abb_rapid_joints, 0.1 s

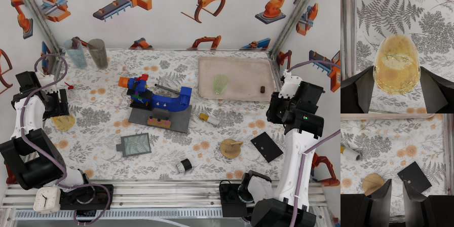R joints -23 54 60 -52 -13 -13, 238 -374 233, 71 -6 -71, -9 -100 0, 17. L joints 26 83 60 -39 6 15, 296 439 122, 47 10 -87, 19 -98 -1, 68. Camera -172 7 954, 49 -2 -87, -1 -100 2
T_ROB_R: MoveAbsJ [-22.6,53.9,60.2,-52.1,-12.8,-12.9], vmax, fine, tool0;
T_ROB_R: g_MoveTo 16.8;
T_ROB_L: MoveAbsJ [26.0,82.7,60.5,-39.3,5.7,15.1], vmax, fine, tool0;
T_ROB_L: g_MoveTo 67.7;

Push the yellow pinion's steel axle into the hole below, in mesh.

T_ROB_R: g_MoveTo 15.8;
T_ROB_L: MoveAbsJ [22.8,87.9,67.2,-39.8,4.5,11.5], vmax, fine, tool0;
T_ROB_L: g_MoveTo 27.1;
